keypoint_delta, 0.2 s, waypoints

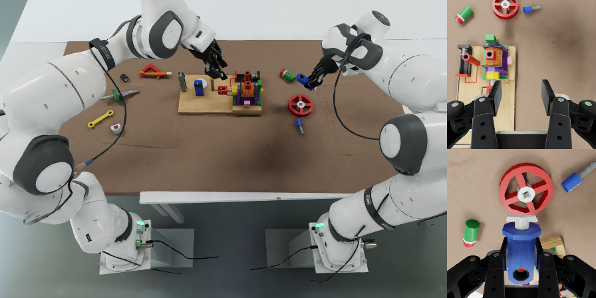R 325 906 711, -37 93 5, -39 -10 -92, 33. L -15 732 626, 49 87 0, -1 1 -100, 50. Camera 1049, -2 91 42, 100 2 0

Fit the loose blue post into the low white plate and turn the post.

R472491477471489473497496533 L520508506501498498508497489
